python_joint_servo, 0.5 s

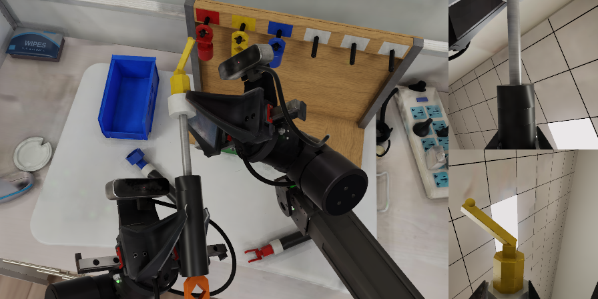R joints 37 111 97 74 -44 133, 314 77 470, -10 77 63, -3 63 -78, 28. L joints -56 70 43 83 -5 -95, 204 48 450, 43 -43 80, -35 74 58, 24. Camera 120 1 817, 40 8 -91, 19 -98 0
right.servo_j([0.650, 1.942, 1.693, 1.283, -0.759, 2.323])
right.gripper.move(0.028)
left.servo_j([-0.986, 1.220, 0.747, 1.442, -0.090, -1.654])
left.gripper.move(0.024)

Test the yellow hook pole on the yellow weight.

right.servo_j([0.647, 1.943, 1.694, 1.284, -0.747, 2.325])
right.gripper.move(0.046)
left.servo_j([-0.984, 1.219, 0.746, 1.430, -0.084, -1.657])
left.gripper.move(0.000)
